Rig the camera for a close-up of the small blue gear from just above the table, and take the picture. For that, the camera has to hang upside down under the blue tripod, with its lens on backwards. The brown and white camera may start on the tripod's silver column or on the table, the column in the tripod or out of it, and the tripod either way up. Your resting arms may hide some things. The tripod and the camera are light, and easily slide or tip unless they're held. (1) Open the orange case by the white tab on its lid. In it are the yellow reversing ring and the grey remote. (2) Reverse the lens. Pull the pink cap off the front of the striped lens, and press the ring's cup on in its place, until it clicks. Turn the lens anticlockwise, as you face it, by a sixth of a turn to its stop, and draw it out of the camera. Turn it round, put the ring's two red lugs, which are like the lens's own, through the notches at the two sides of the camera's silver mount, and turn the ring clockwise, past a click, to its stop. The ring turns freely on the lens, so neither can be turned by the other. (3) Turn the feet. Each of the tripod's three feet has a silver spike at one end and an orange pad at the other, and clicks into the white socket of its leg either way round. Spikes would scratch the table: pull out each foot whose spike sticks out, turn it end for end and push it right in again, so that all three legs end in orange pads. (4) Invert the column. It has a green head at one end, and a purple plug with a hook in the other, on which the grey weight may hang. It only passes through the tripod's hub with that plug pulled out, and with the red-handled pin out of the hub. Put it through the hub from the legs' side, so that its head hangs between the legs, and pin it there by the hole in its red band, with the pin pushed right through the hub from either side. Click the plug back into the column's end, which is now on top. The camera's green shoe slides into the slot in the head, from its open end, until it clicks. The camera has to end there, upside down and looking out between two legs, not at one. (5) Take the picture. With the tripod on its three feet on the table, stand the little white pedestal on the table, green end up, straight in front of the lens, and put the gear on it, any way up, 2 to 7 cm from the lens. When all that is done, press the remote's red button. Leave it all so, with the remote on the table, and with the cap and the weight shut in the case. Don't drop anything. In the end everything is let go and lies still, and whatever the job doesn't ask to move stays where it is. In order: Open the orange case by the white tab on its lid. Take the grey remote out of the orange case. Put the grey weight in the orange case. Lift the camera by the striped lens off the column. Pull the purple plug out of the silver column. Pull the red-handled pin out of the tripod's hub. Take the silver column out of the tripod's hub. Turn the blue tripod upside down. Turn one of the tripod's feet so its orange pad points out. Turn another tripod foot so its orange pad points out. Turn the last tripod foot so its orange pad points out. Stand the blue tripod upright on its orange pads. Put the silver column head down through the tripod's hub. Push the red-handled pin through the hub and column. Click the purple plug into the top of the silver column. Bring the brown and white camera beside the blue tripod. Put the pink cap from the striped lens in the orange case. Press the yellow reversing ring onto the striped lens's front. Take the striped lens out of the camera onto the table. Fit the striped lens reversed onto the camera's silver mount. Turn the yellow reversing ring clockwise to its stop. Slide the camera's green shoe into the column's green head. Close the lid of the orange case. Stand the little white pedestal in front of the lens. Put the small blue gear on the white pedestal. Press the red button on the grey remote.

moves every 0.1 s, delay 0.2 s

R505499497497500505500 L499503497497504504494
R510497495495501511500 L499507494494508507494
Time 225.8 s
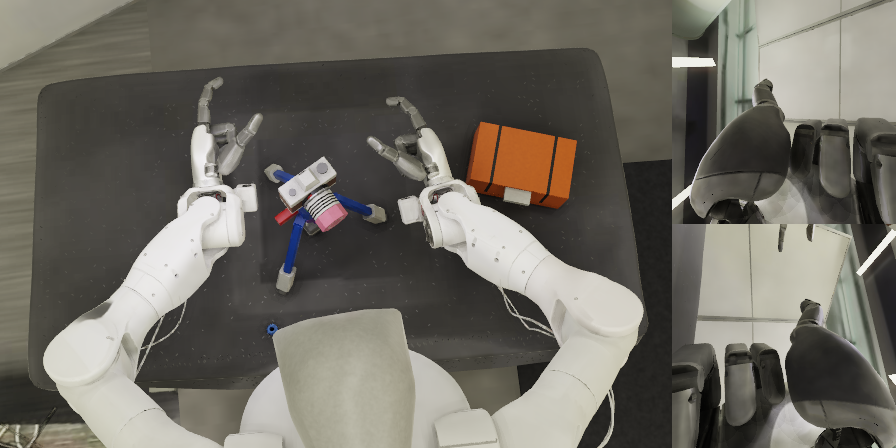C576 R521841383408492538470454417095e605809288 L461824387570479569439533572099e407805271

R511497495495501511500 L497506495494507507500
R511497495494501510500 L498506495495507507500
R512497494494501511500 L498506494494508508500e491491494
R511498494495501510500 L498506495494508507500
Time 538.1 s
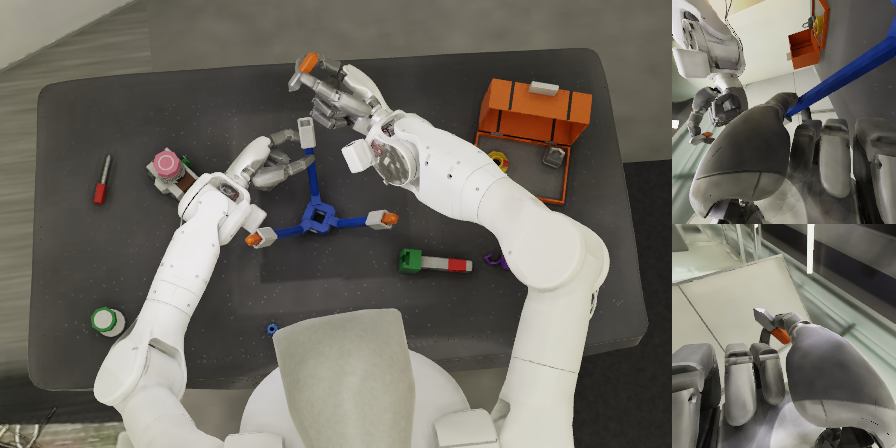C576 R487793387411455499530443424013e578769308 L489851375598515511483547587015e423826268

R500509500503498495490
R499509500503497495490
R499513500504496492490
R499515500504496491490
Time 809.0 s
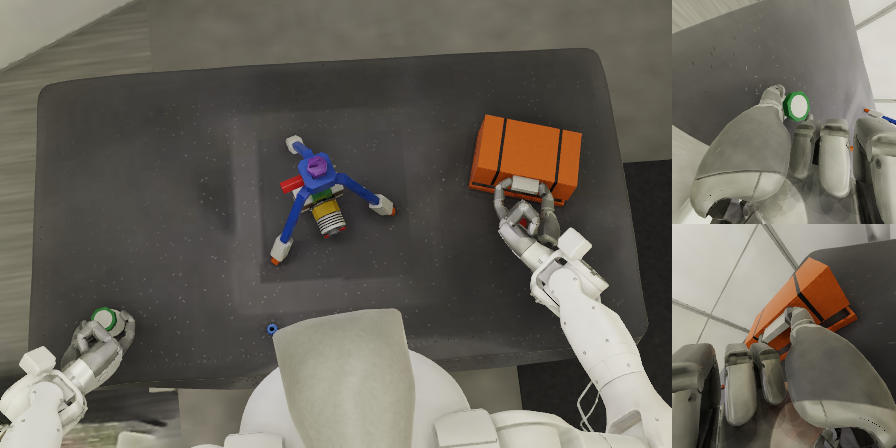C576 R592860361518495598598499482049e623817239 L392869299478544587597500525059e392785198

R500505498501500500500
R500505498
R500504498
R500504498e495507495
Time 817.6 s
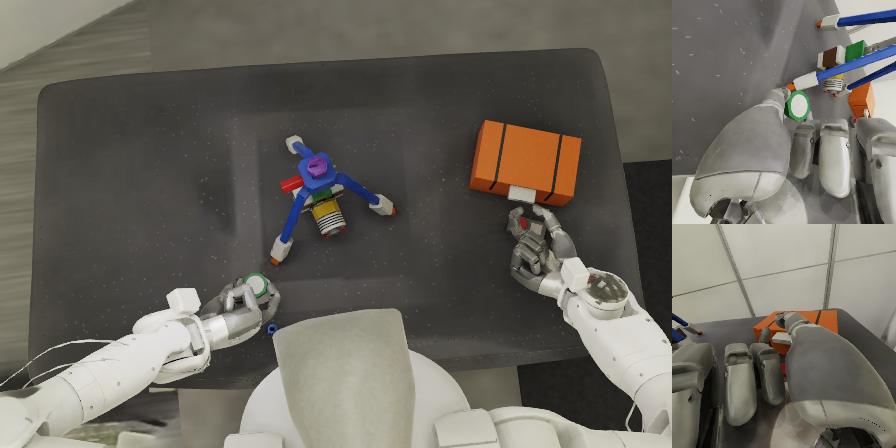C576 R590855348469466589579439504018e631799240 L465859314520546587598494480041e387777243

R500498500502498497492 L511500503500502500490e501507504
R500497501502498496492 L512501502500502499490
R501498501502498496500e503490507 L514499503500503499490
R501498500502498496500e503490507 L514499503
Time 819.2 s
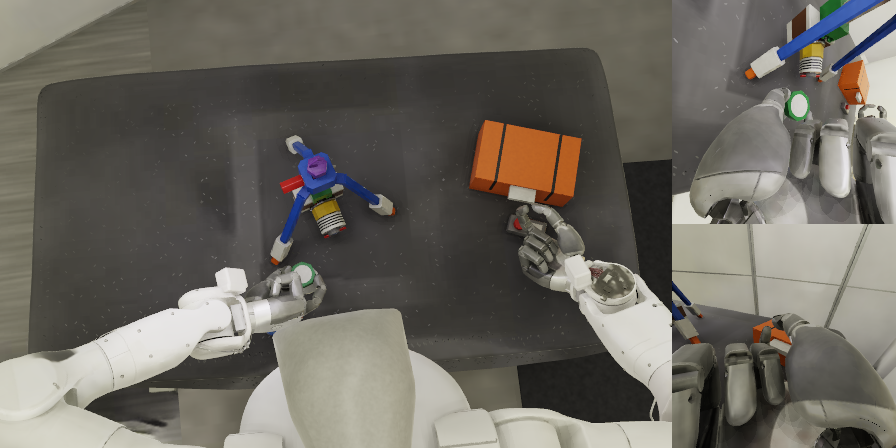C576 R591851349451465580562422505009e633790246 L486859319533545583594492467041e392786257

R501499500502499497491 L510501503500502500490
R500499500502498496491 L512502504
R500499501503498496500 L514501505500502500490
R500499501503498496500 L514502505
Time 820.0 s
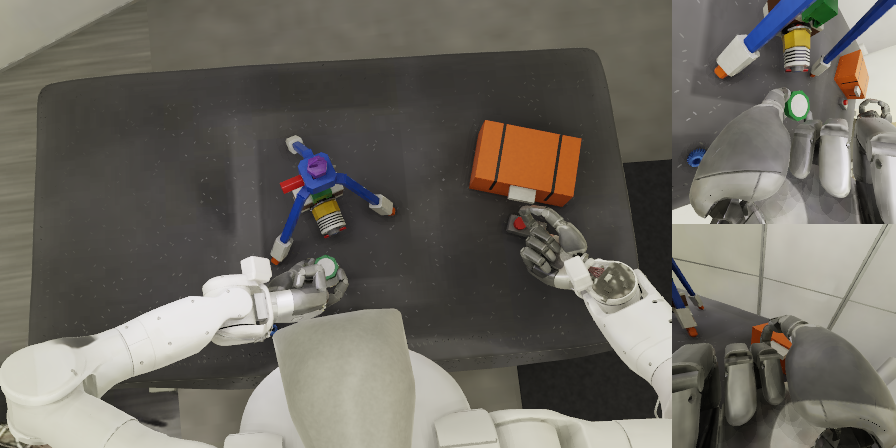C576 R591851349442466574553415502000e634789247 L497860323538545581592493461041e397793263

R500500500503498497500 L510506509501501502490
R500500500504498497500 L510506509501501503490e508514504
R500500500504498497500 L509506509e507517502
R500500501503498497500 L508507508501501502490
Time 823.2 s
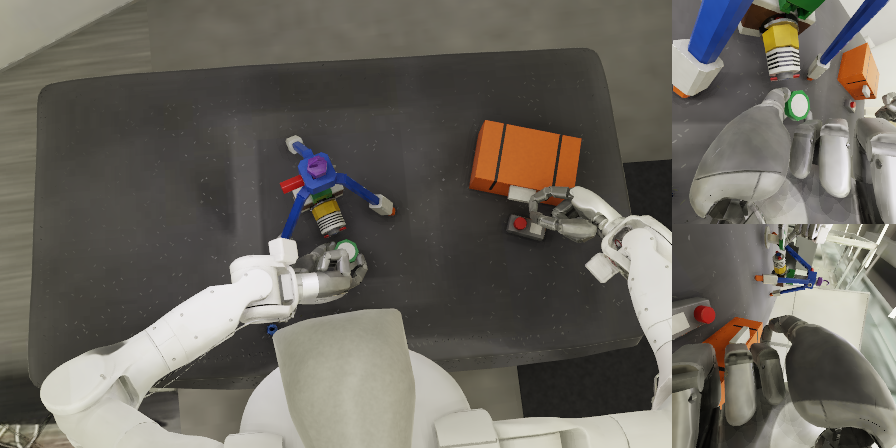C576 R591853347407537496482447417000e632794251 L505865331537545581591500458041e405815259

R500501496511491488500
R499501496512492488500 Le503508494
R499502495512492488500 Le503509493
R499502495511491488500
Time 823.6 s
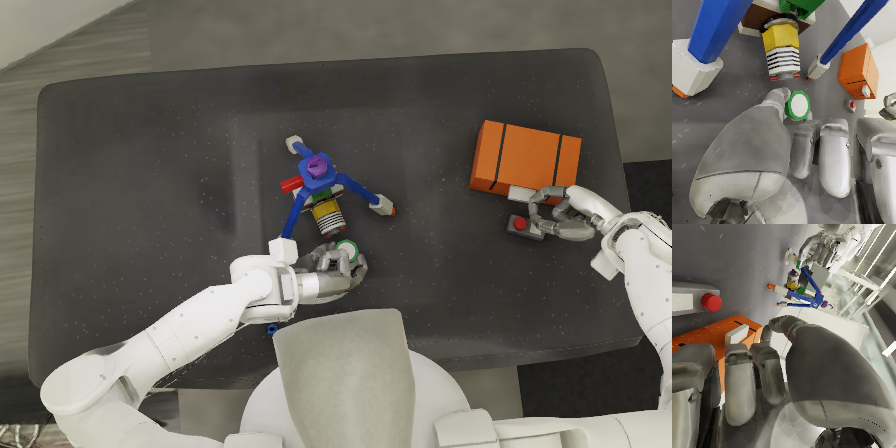C576 R591854345416554493485465408000e633790251 L505865331537544581591500458041e406816259

R499501495511491487500
R499502497510491487500
R500503498509491488500
R500503500509490488500 Le503507495
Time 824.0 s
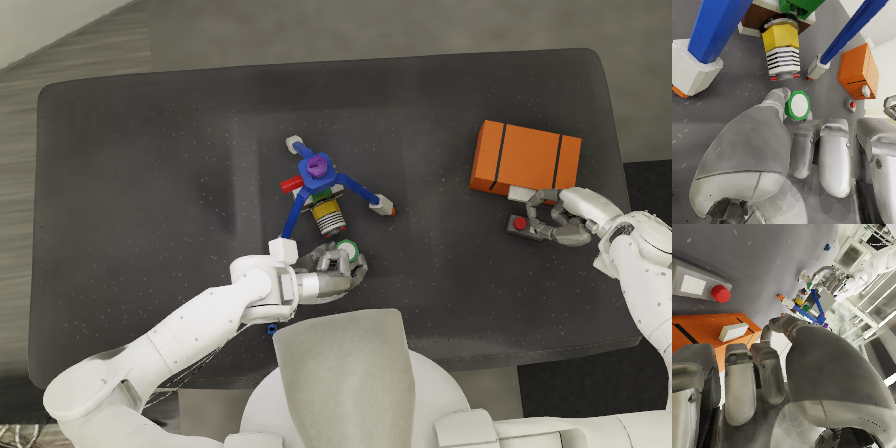C576 R591855343430571492493482402000e633786251 L505865331537545581591500458041e406818257

R500504501508490487500 Le503508494
R499504502508490487500
R499504502507489487500
R499504502507489487500
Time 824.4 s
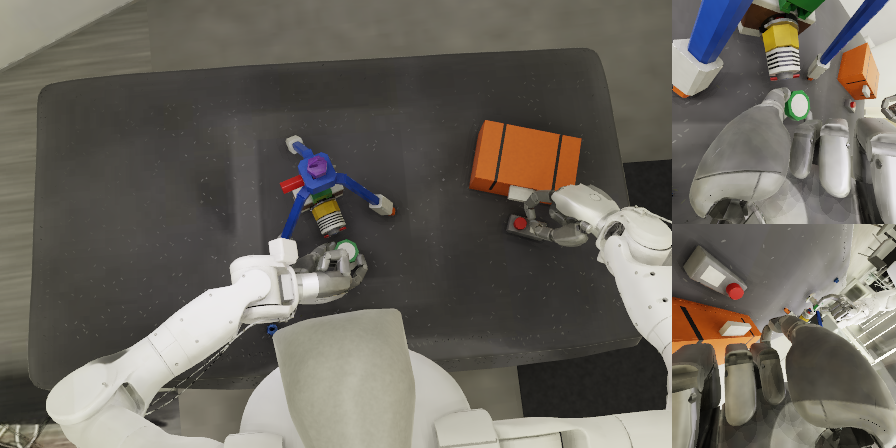C576 R591857343446584493506495400000e633786252 L505865331537545581591500458041e407819256

R499504502507490487500
R499502501504494492500
R499502501504495494500 Le503506495
R500503501505493491500 Le503507494
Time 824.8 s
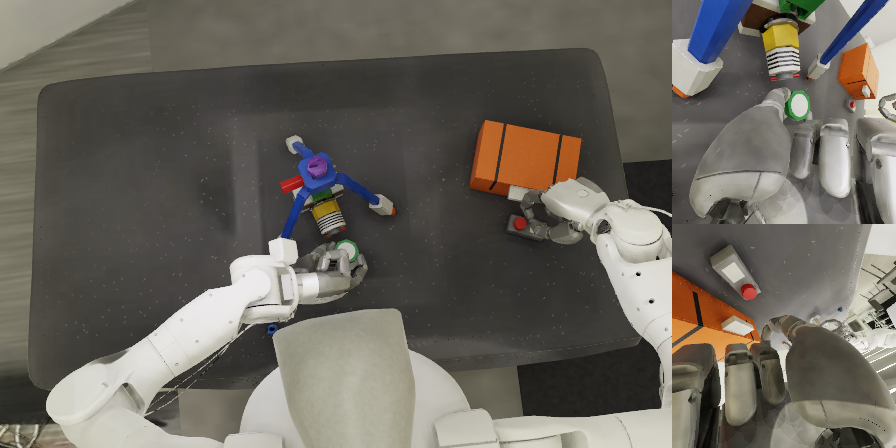C576 R591858344462592494519502402000e633788252 L505865331537545581591500458041e407820256

R499503501504493492500
R499503501504494493500
R499503501504493492500
R499503502505493491500
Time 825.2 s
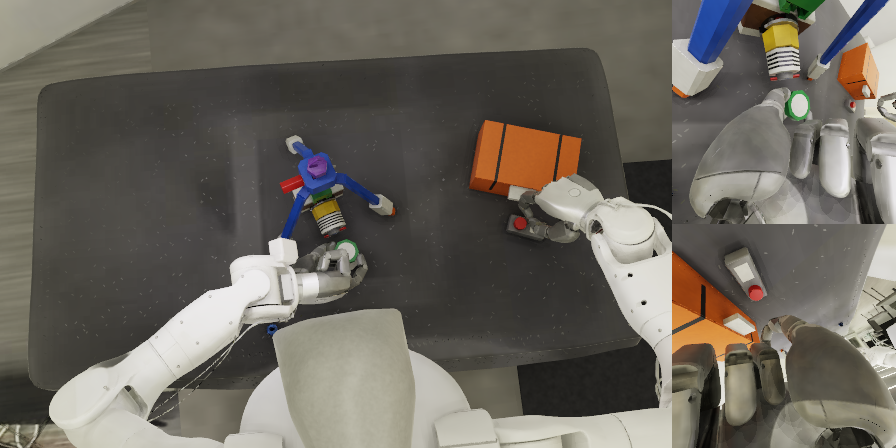C576 R591860345474597498529505404000e633788253 L505865331537545581591500458041e408821255

R499502501503496495500
R500501501503496495500
R500502501504494492500
R499503501504493491500 Le503505496
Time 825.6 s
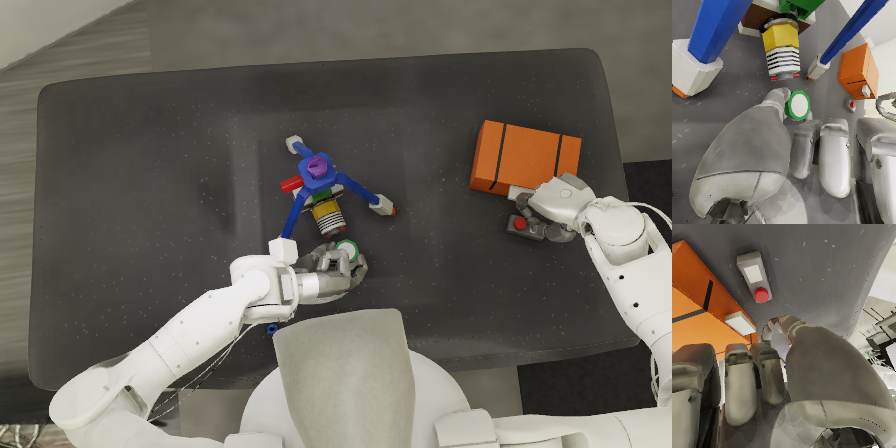C576 R591861345485599502537507407000e633789253 L505865331537545581591500458041e408822254

R499502501502496495500 Le503505496
R499502500503496495500
R499503500504493492500
R500503501504493492500
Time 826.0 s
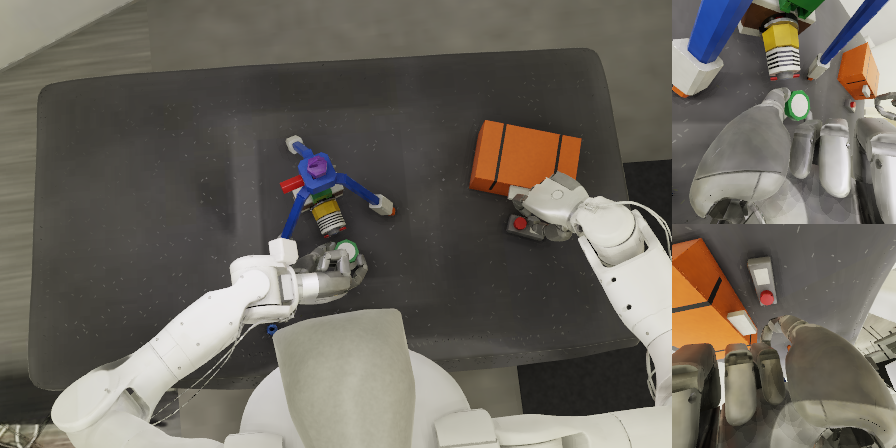C576 R591862346495600506545508411000e633790253 L505865331537545581591500458041e408823254

R499502501503496495500
hold
hold
hold
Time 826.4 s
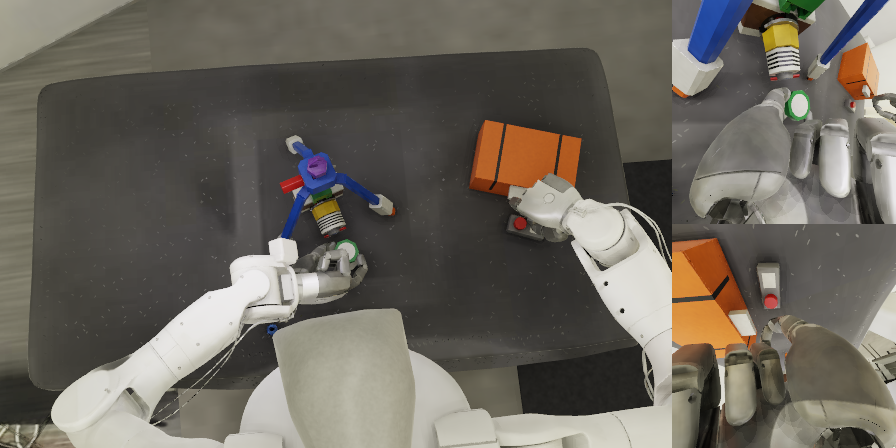C576 R591863346503599510551508414000e632790253 L505865331537545581591500458041e408823254

hold
L500501500
L500503500501500501490
L500504500
L500504500
L500504500
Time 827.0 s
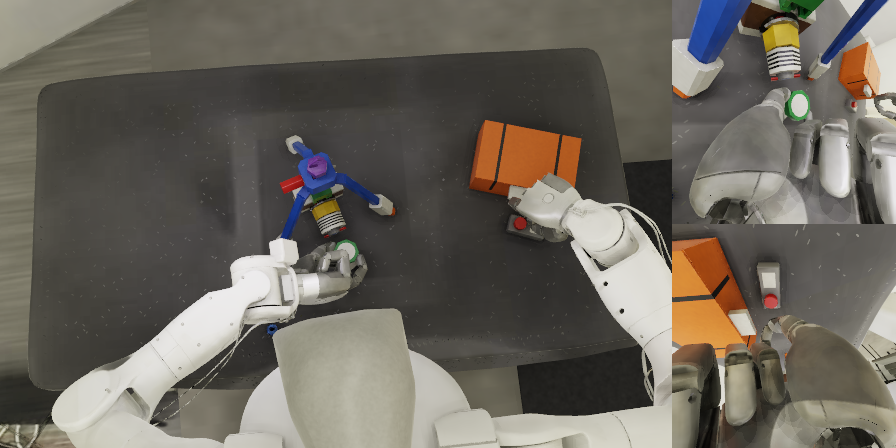C576 R591863346503599510551508414000e632790253 L505866331537544582591501458041e408823254

L500503500
L500503499
L500504499501501500490
L499504500
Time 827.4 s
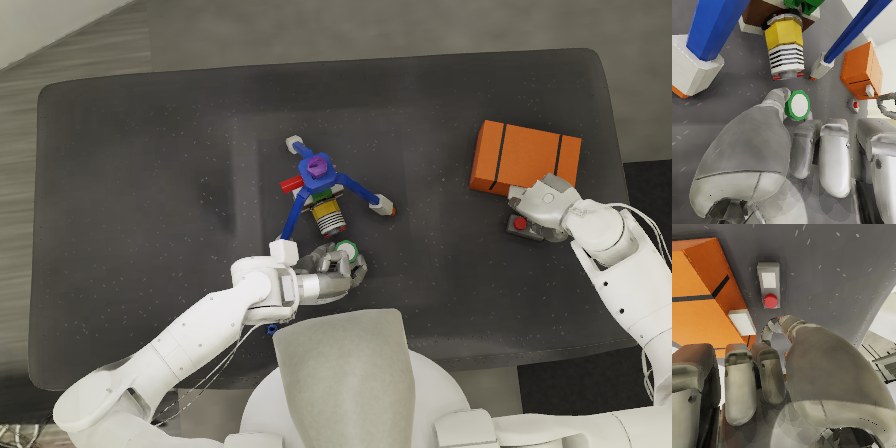C576 R591863346503599510551508414000e632790253 L505867331537544582591501458041e409823253

L499503500
L500504500e503505496
L500503500e503506495
hold
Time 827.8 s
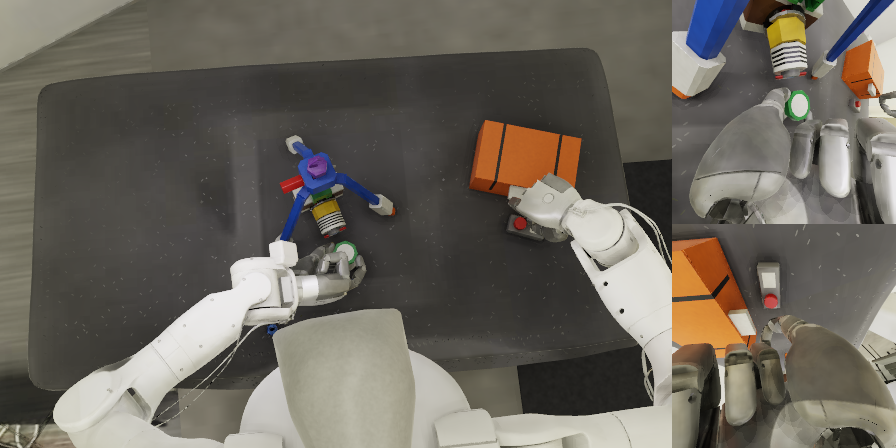C576 R591863346503599510551508414000e632790253 L505869331538543582591501458041e409824253

hold
hold
hold
L500500500500500501520
L500500500500500501520
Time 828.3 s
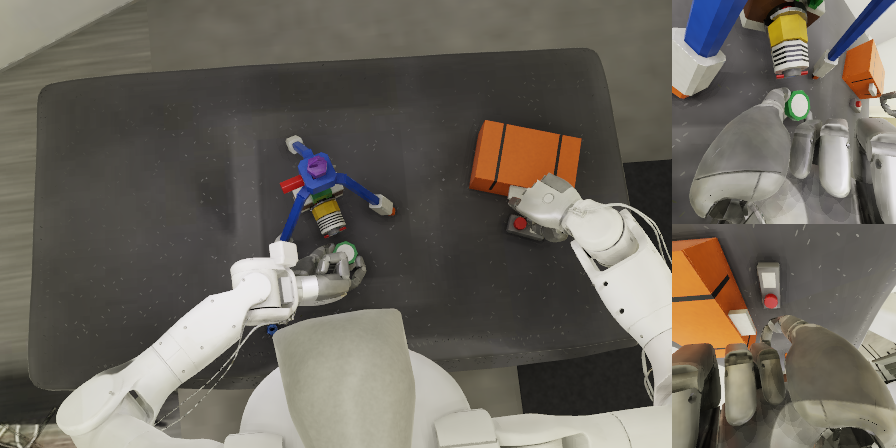C576 R591863346503599510551508414000e632790253 L505869331538543582591501458041e410825252

L500500500500500500513
hold
hold
hold
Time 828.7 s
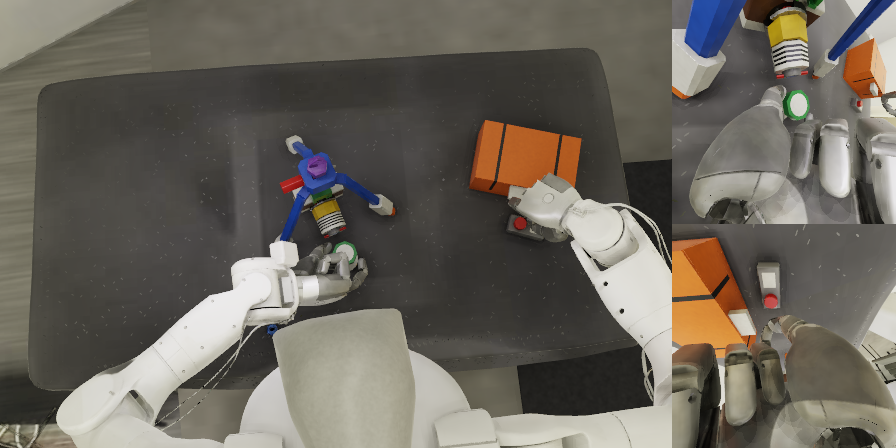C576 R591863346503599510551508414000e632790253 L505869331537544582590502457056e409824252

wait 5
L498497495
L496494490
L494494489
L495497492
L495497492
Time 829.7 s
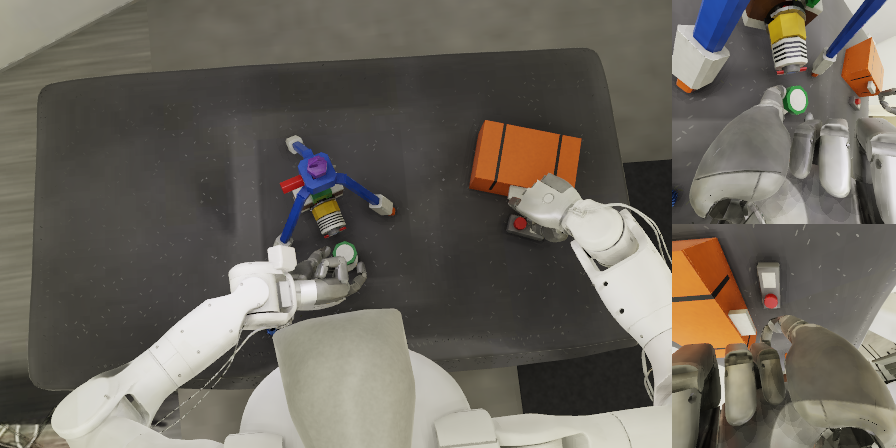C576 R591863346503599510551508414000e632790253 L503867327538544582590502457056e407823250

L495495490
L494494489
L495496492
L493498496507503504500
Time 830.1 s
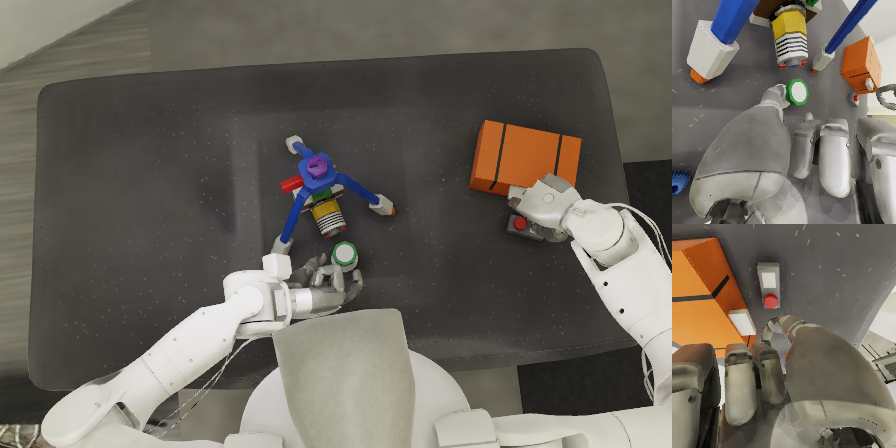C576 R591863346503599510551508414000e632790253 L502865323538544582590502457056e404821247

L490498498513506507500
L488498497515508507500
L488498497515509507500
L488499498514508508500
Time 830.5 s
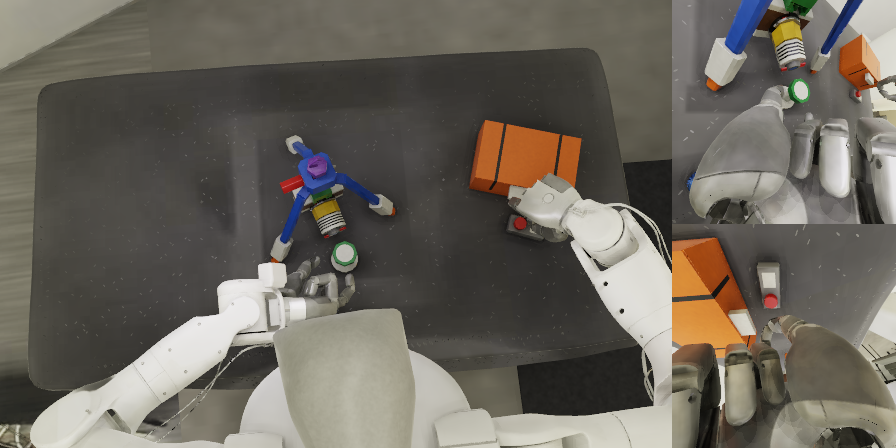C576 R591863346503599510551508414000e632790253 L498864322541533585586516452056e401818245

L489498498515508508500
L489498498515508507496
L488498498515508507500
L488498498515508508500
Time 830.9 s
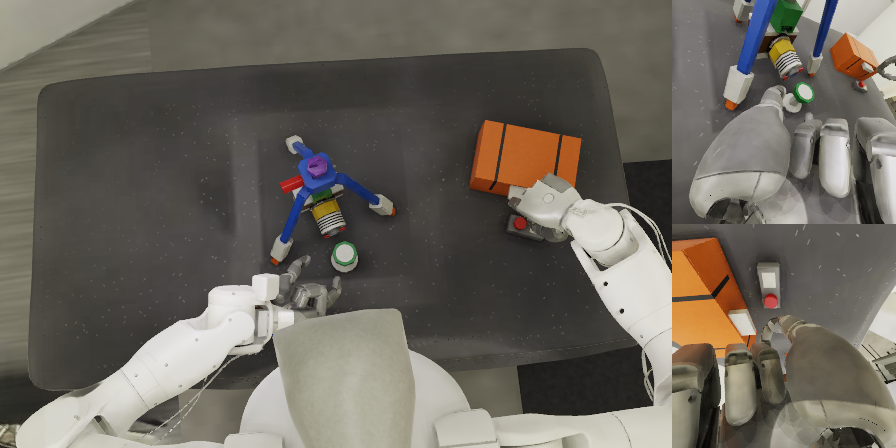C576 R591863346503599510551508414000e632790253 L493863321549519585577536448056e397814242

L488498498515508508500
L488497499515508508500
L488498499515508508500
L489498499515508507500
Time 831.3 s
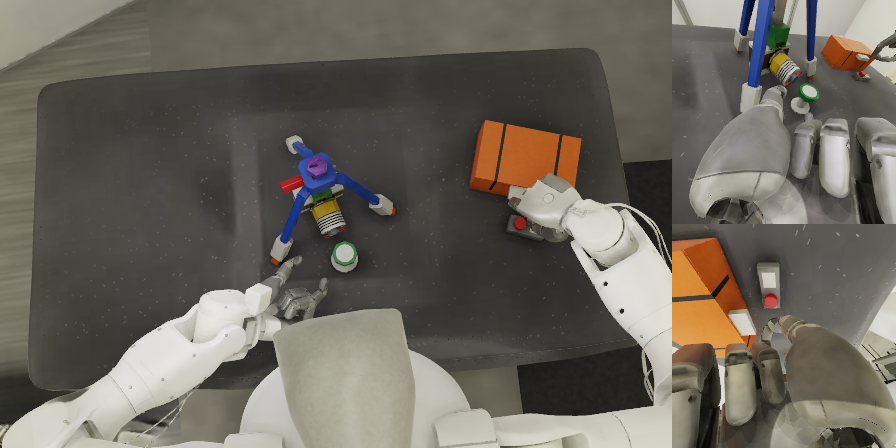C576 R591863346503599510551508414000e632790253 L488862320558507581565557449054e394809240

L488498499514508507500
L488497498515508508495
L488497498515508508495
L488498499515508507500
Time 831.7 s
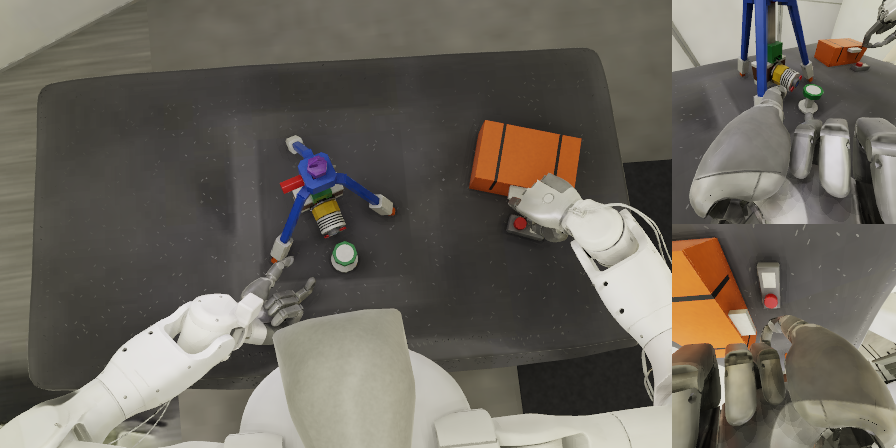C576 R591863346503599510551508414000e632790253 L483861320567496574552574457051e392805239

L488498499515508507500
L489498498515508507500
L488498499515508508500
L488498499515508508500
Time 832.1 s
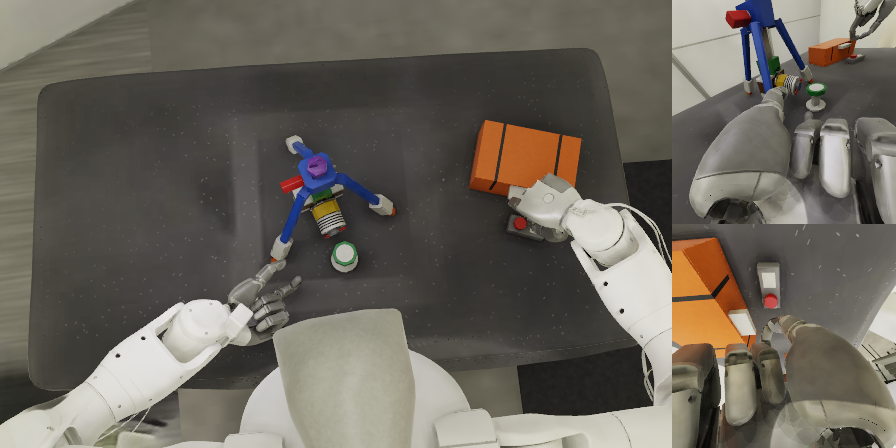C576 R591863346503599510551508414000e632790253 L478860319577488563538587470049e390801237

L488497499515508507500
L489497498515508507495
L489498498515508508495
L488498499515508508500
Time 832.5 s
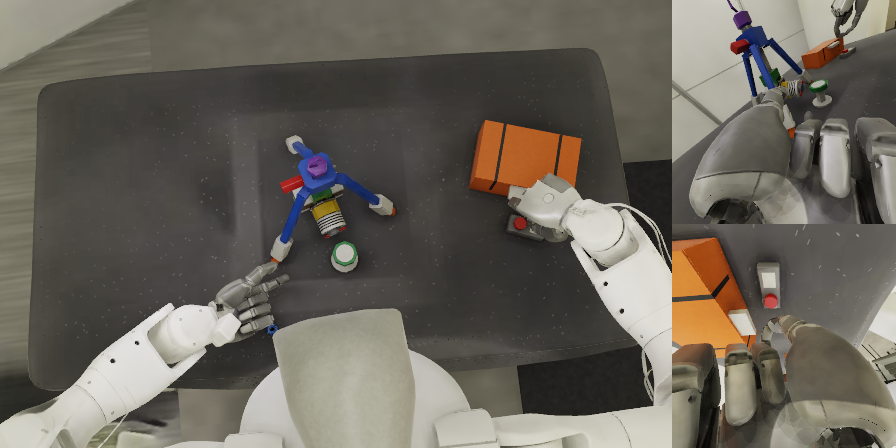C576 R591863346503599510551508414000e632790253 L474860318585485550525596487047e389798236

L488497500515508507500
L488497499515508507500
L488498499515508508500
L488498499515508508500
